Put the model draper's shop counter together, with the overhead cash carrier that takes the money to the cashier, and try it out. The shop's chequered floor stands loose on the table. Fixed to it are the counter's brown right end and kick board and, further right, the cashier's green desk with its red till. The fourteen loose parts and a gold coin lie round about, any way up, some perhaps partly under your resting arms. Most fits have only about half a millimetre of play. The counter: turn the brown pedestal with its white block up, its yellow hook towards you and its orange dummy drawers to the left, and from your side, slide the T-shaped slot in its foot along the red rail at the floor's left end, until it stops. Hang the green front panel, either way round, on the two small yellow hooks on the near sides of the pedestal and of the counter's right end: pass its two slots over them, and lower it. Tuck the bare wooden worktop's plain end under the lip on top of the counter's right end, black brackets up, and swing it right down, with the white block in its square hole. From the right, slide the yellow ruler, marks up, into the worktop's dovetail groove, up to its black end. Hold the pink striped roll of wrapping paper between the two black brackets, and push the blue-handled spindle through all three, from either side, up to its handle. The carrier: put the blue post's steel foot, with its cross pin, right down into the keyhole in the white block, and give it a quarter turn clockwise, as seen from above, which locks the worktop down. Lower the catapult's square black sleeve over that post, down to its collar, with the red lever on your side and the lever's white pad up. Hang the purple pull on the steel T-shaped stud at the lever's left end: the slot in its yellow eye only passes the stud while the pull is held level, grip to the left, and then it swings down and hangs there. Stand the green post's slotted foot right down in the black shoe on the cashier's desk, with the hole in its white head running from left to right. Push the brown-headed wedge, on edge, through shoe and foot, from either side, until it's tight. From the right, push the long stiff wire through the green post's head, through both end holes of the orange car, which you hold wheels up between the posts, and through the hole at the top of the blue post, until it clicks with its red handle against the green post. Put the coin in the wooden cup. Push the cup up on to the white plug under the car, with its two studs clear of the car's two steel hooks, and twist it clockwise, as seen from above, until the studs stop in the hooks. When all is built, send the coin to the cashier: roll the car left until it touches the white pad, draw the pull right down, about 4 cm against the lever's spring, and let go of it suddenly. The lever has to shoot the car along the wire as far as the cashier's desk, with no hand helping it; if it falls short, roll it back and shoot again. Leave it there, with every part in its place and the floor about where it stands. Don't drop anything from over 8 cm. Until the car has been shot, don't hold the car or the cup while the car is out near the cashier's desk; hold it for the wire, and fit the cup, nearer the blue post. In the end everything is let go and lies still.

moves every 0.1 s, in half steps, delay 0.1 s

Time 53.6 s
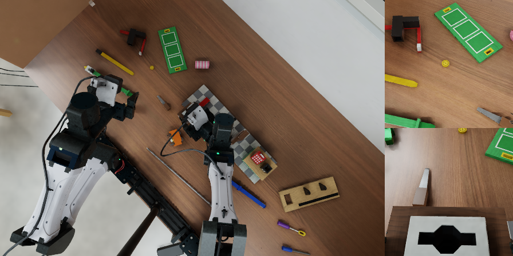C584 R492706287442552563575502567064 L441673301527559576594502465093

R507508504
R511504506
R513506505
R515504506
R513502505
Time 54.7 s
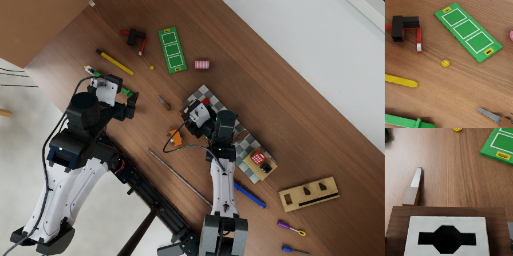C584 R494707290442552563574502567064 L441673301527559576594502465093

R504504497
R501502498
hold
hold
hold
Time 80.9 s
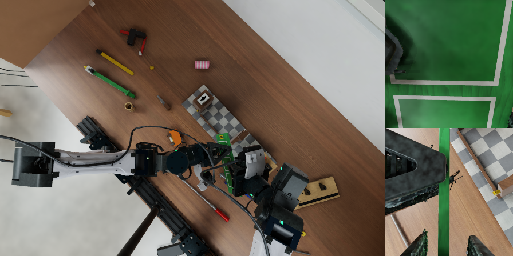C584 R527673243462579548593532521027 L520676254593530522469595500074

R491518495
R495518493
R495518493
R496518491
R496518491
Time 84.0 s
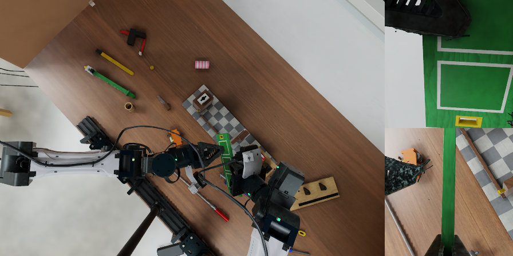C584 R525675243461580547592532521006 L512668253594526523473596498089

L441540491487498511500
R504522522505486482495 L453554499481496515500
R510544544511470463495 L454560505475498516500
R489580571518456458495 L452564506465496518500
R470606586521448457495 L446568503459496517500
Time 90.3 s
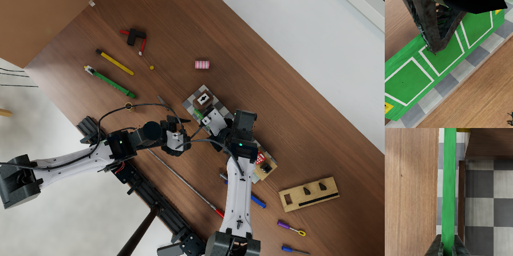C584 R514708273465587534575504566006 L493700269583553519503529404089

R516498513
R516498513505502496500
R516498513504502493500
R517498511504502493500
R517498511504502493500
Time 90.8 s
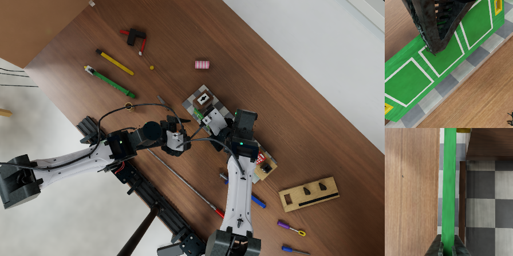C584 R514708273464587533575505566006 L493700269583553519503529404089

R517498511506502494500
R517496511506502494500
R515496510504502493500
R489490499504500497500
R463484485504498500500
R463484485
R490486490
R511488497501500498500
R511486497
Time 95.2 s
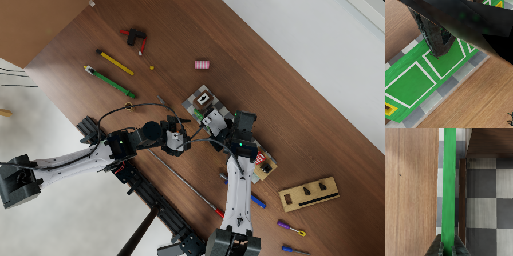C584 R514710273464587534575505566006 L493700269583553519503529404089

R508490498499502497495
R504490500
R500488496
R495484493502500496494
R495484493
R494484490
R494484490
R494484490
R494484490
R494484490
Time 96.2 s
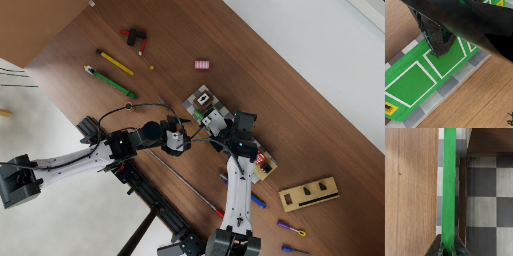C584 R515710273465587534575504566006 L493700269583553519503529404089

R497488494
R496492495
R495498497
R495500497
R495500497
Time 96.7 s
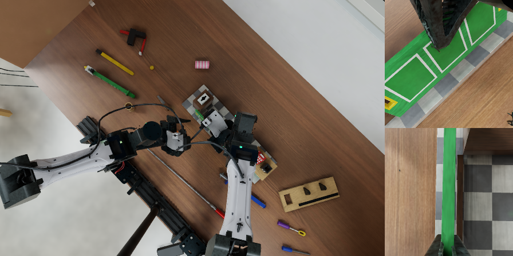C584 R515708272467588535575502566006 L493700269583553519503529404089

R495502497
R496502498
R496502500
R496502500
R496502500
R496502500
R496502500
R496502500
R496502500
hold
R496502500
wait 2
R494500503499498502495
R490498506498496504495
R489498508
R494498511
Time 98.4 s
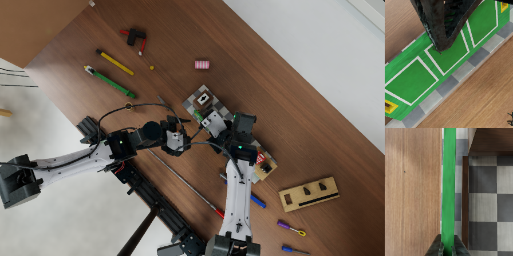C584 R513708271466588534575504566006 L493700269583553519503529404089

R500498513
R502498513
R503500511
R502504508
R501510503
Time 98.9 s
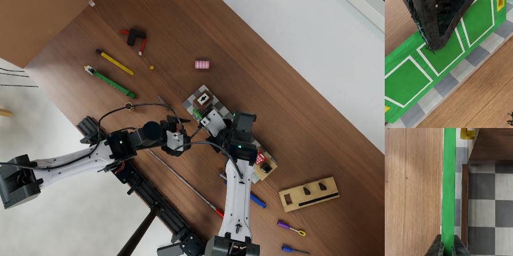C584 R513706273465587535575503567006 L493700269583553519503529404089

R500510500
R500506500
hold
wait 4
R507500499
R512500499501502498495
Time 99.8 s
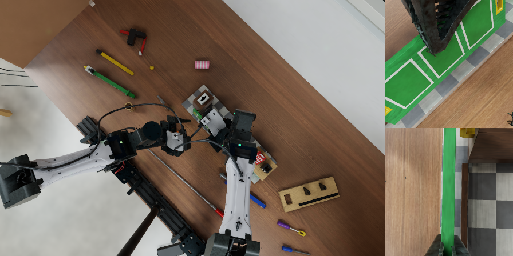C584 R513707273465587534574504567006 L493700269583553519503529404089

R511500501
R512502499
R512502499
R512502499
R512500499
R512502499
R509502500
R504502500
R504502500
R504502497
R504502497
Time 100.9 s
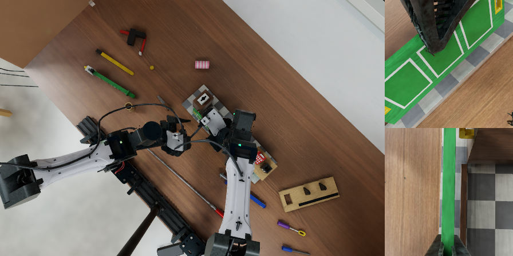C584 R513707273465587534574503567006 L493700269583553519503529404089

R504502497
R504502497
R504502497
R502502496
hold
hold
hold
hold
hold
hold
hold
hold
hold
R502496501
R502496501
R502496501
R500496500
R500496500
R500496500
R500496500
R500496500
hold
R500496500
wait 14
R502500505
R505502512503500499495
R507504517503498499495
R505504516
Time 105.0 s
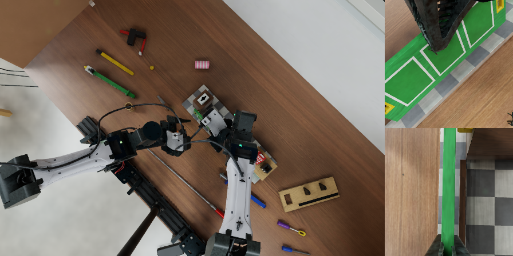C584 R514708273466587534575503567006 L493700269583553519503529404089

R505500512
R504502502500502500495
R504502502
R504502502
R504502502
R504504502
R504504502
R504504502
R504502502
R504502502
R504502502
R502502501
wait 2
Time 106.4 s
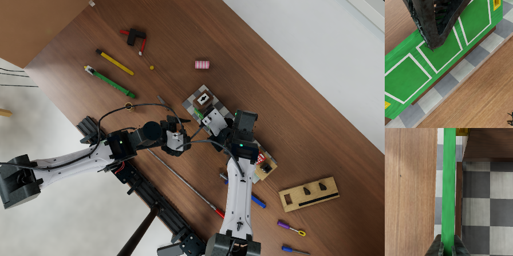C584 R515707274466587535574502567006 L493700269583553519503529404089

hold
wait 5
R504502505500504500508
R509502509500508500500
R511502508499504497500
R513502509500500496500
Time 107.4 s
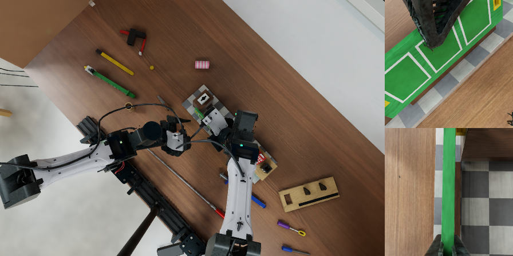C584 R515707274466587535575503566006 L493700269583553519503529404089

R514502512
R515500515
R515502515
R516502513
R514502512
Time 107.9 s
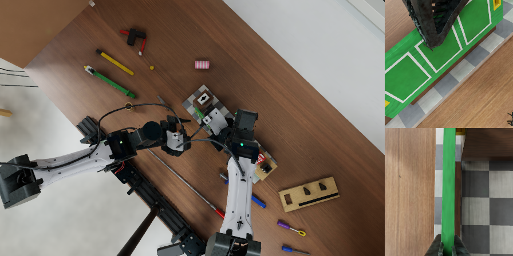C584 R515707274466587535575504566006 L493700269583553519503529404089

R514502512
R514502512
R514502512
R510500510
R504500505
hold
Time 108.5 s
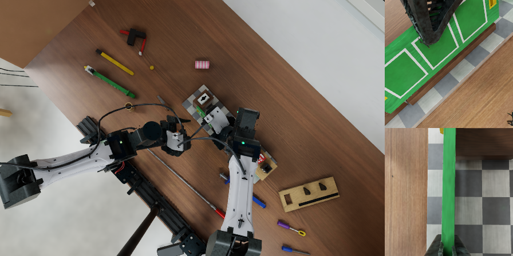C584 R516707275467587535576503565006 L493700269583553519503529404089

hold
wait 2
R494502503502496501500
R486506506503494499500
R485516499498496499500
R486524492496498500500
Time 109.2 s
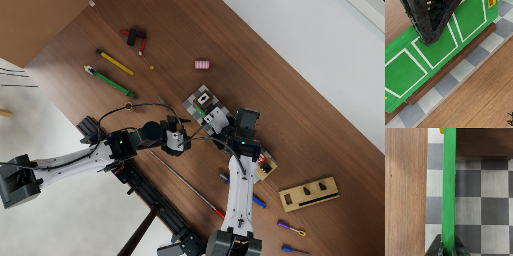C584 R516707275467588535575502566006 L493700269583553519503529404089

R483530489495498502500
R483534486492500502500
R482536483492500502500
R483536484492500502500
R484534487492500502500
R489526492495500502500
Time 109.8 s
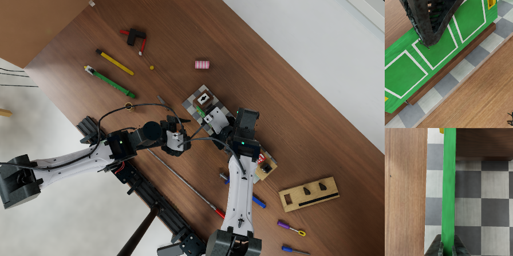C584 R516708275467587536575502566006 L493700269583553519503529404089

R494518499497500501500
R494520499
R494518499
R494520499
R494518499
R494520499
R492520498
R494518499
R494520499
R508490507506498501500
R524458515513498500500
R510470510511498501500
R501482507509498500500
R494492503506498501500
R488496501504500502500
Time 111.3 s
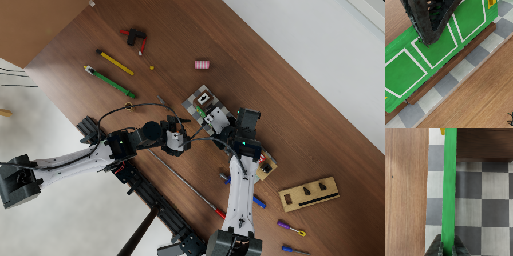C584 R516707275465587536575502567006 L493700269583553519503529404089

R488498501
R488500501
R488504498
R488510498502500501500
R488514496
R488518496498500499500
R488522493
R488522493
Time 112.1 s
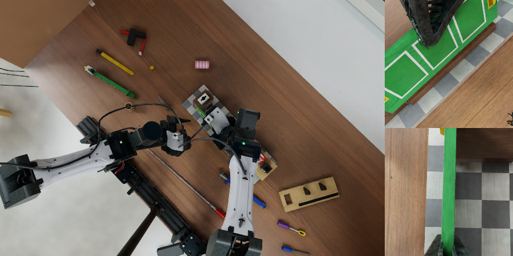C584 R516708275465586536575502566006 L493700269583553519503529404089

R488522493
R488520493
R488518493
R488518493
R488518493
R488518493
R488518493
R488518493
R503514495501498503500
R514510494503498504500
R521506495507498504500
R514510496505500503500
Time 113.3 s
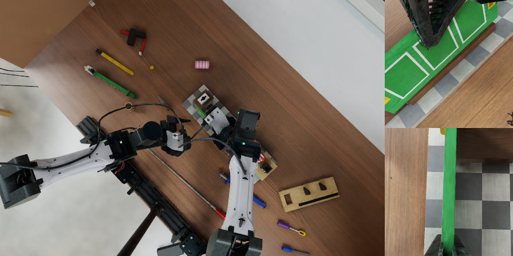C584 R516708275464586537574502567006 L493700269583553519503529404089

R505512496504500502500
R500514496
R494514494500500500500
R489514494
R489516494
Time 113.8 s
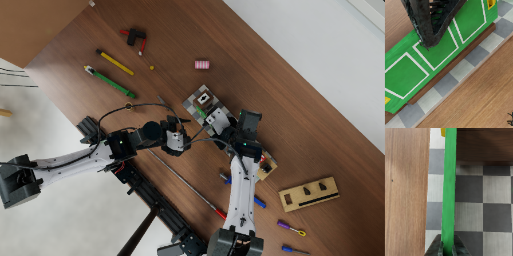C584 R516708275462584538574503567006 L493700269583553519503529404089

R488520493
R488520493
R489520492
R489520492
R489520492
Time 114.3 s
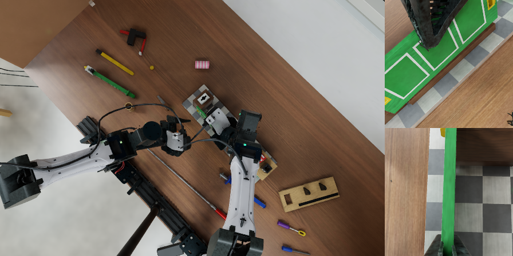C584 R516708276462584539574503567006 L493700269583553519503529404089

R489520492
R489520492
R489520492
R489520492
R489520492
R489520492
R491510495497500501516
R496498498499500502516
R496500495498500504509
R487502491495498504500
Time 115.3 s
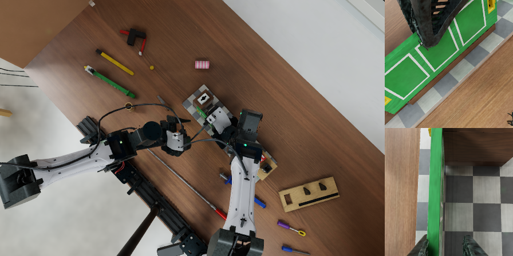C584 R517708277465584541575500566021 L493700269583553519503529404089

R491492486495498504500
R497482480495498504500
R494486481497498505500
R492488485
R491488486
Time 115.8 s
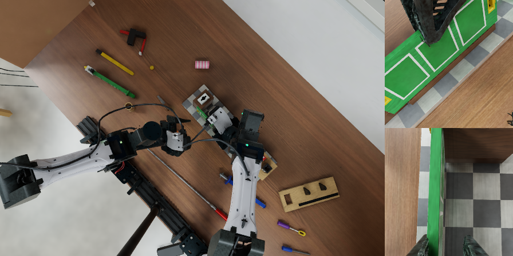C584 R518708276464585540575501566022 L493700269583553519503529404089

R491488486
R491488486
R491488486
R491490488
R490490490
R487492491
R488496493
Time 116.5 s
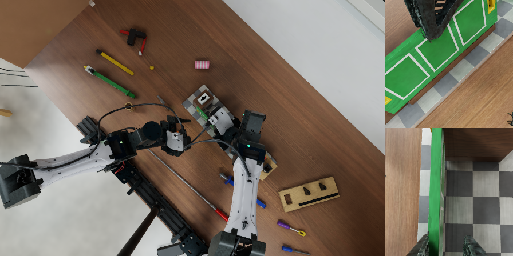C584 R519706276464584540575500566022 L493700269583553519503529404089

R488504493
R488510493495498504500
R488512493495498504500
R491508495
R493508496
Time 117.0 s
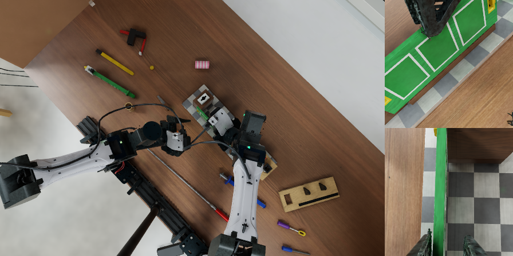C584 R518705275463584540575501566022 L493700269583553519503529404089

R495506497
R496506498
R498506499
R500506500
R500506500
R500506500
R500506500
R500506500
R500506500
R500506500
R509486487497500501540
R520466472496500500540
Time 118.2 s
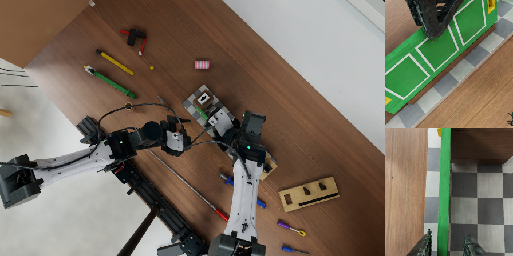C584 R518706274462584539575503566032 L493700269583553519503529404089

R538442475494512499540
R560414489497524494532
R602404496489546492520
R643410493481566490505
R662426483476580489500
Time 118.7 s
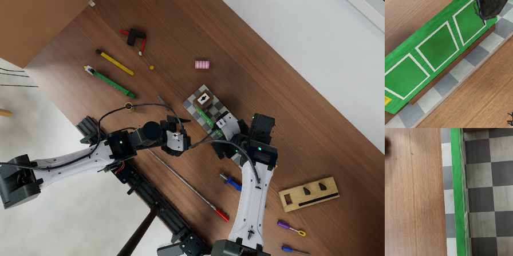C584 R524699266462588529581516556092 L493700269583553519503529404089

R667450472473586490500
R669482457468592492500
R665502451467592494500
R660516439466592495500
R657522432467592494500
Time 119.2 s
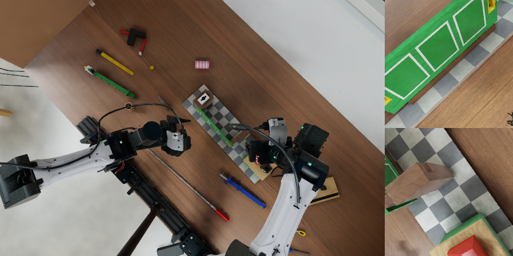C584 R557691255480595526598521495092 L493700269583553519503529404089

R654528422467594494500
R649532414467594494500
R643538407470592493500
R640542401468592492500
R634548395469592490500
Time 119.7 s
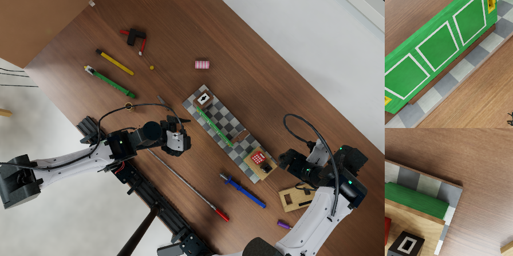C584 R581697239490598515580517442092 L493700269583553519503529404089

R631552391472590489500
R609570382470586493500
R596584377468582496500
R578560406479560493500
R565532435490540490500
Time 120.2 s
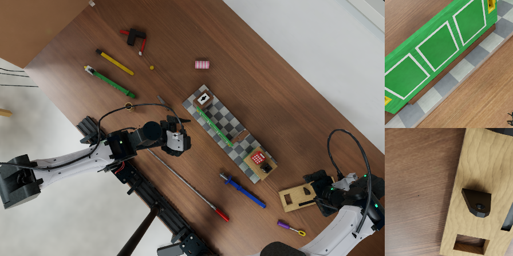C584 R603710215493600501533503406092 L493700269583553519503529404089

R544510469495520488500
R526502485496508491500
R516502491495504493500
R515502492495502493500
R514502494495502493500
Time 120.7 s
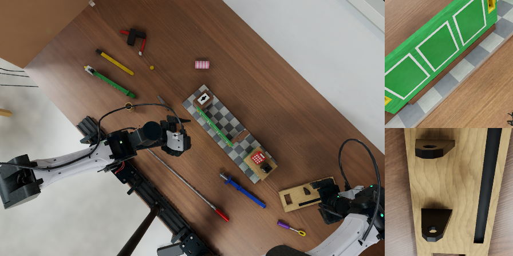C584 R606711212495600502526503403092 L493700269583553519503529404089

R514502494495502493500
R510502494494502494500
R507502495495500497500
R505502496
R504502497
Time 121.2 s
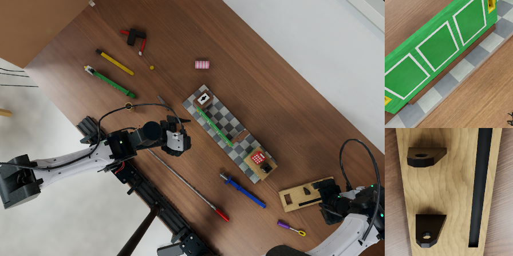C584 R608711211498600499525500403092 L493700269583553519503529404089

R502502501
hold
hold
hold
hold
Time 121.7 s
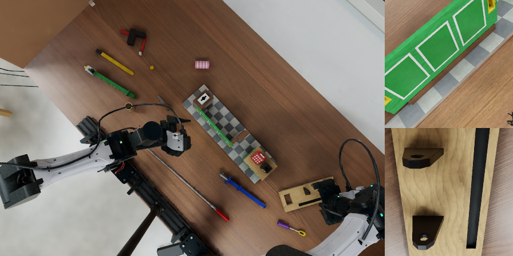C584 R608712211498600499525499403092 L493700269583553519503529404089

R504496502
R504496502
R502496501
R499520511503498499500
R497540519504494500500
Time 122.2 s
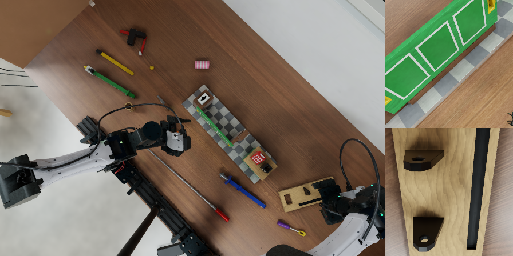C584 R608712211499600499525500403092 L493700269583553519503529404089

R491548516504494502500
R478558506500494509500
R477554506500494509500
R479548505498494508500
R478542504498496508500
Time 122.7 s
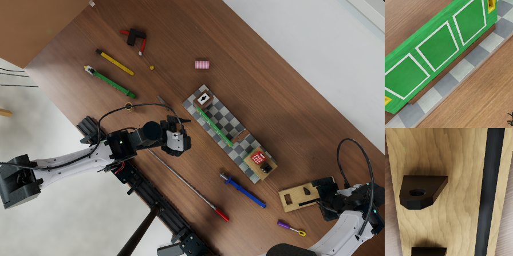C584 R610719212502600501525500403092 L493700269583553519503529404089

R479534505499496506500
R478532502499496506500
R479530500499498506500
R480532498498498508500
R481532497498500508500
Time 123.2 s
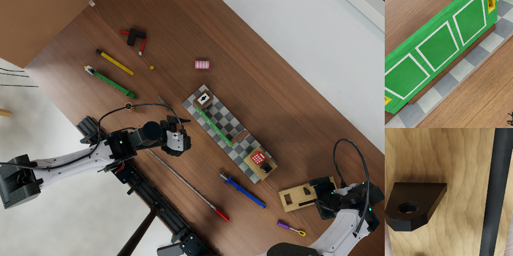C584 R610722212501600501525500403092 L493700269583553519503529404089

R481530497499500506500
R483524498499500506500
R481518497499500506500
R485514499
R483514498
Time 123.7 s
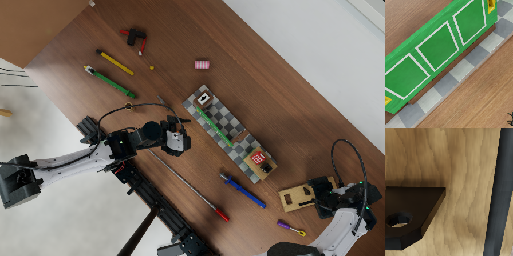C584 R610725212501600500525500403092 L493700269583553519503529404089

R485514499
R487512500
R492506502
R495504502
R496500503
